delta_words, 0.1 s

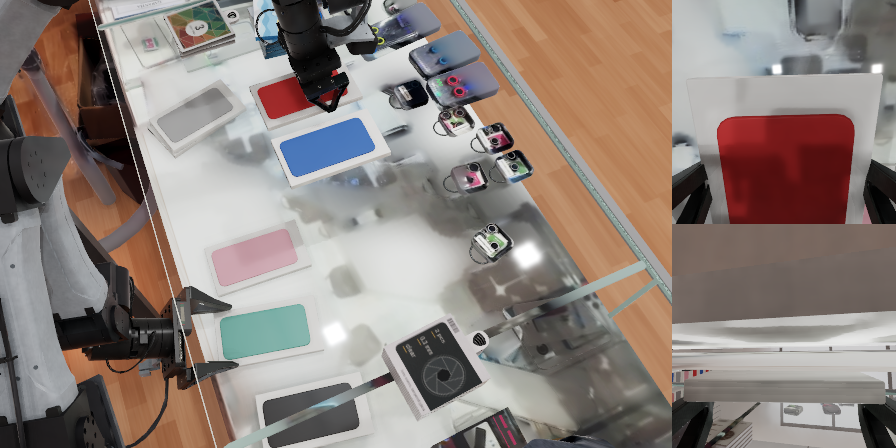R -168 848 250, 85 50 16, -18 -1 98, 89. L -25 701 618, 17 98 4, 37 -3 -93, 90. Camera 874, 0 89 46, 100 0 0

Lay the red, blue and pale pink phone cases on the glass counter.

R right 8 down 1 near 1 tipnear 1 tipright 3 close 14 L left 3 down 4 away 3 tipnear 1 ccw 1 tipleft 1 close 15
